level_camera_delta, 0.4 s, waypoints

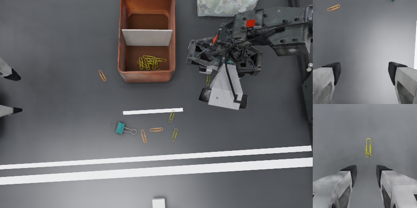R 145 653 221, -3 100 1, -99 -3 16, 23. L -259 530 134, 50 86 6, 14 -1 -99, 56. Camera 714, 1 98 21, 100 -1 0

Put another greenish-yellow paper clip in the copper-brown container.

R496538498499501496501 L500500500500500500501
